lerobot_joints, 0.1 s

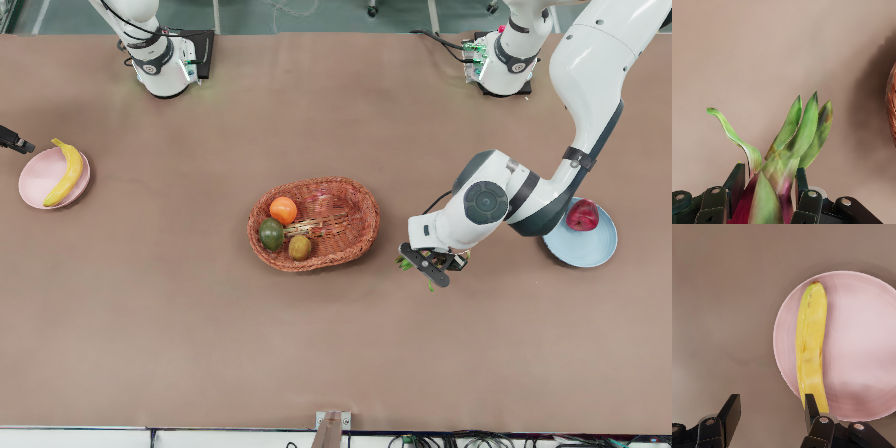R joints -36 8 -17 -130 29 109 -54, 333 -792 153, 9 56 -82, -25 -79 -57, 54. L joints 3 37 -34 -96 21 127 4, 605 234 120, -4 -4 -100, -65 -76 6, 41. Camera 868 28 1050, -34 -2 -94, -1 100 -2
{"right_j1.pos": -36.5, "right_j2.pos": 8.2, "right_j3.pos": -16.9, "right_j4.pos": -130.2, "right_j5.pos": 29.3, "right_j6.pos": 109.4, "right_j7.pos": -53.6, "right_grip.pos": 63, "left_j1.pos": 2.8, "left_j2.pos": 37.2, "left_j3.pos": -34.1, "left_j4.pos": -95.8, "left_j5.pos": 20.9, "left_j6.pos": 126.6, "left_j7.pos": 4.4, "left_grip.pos": 48}

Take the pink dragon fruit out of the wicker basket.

{"right_j1.pos": -36.5, "right_j2.pos": 8.2, "right_j3.pos": -16.9, "right_j4.pos": -130.2, "right_j5.pos": 29.3, "right_j6.pos": 109.4, "right_j7.pos": -53.6, "right_grip.pos": 63, "left_j1.pos": 2.2, "left_j2.pos": 38.8, "left_j3.pos": -33.4, "left_j4.pos": -95.6, "left_j5.pos": 21.8, "left_j6.pos": 127.7, "left_j7.pos": 3.9, "left_grip.pos": 2}
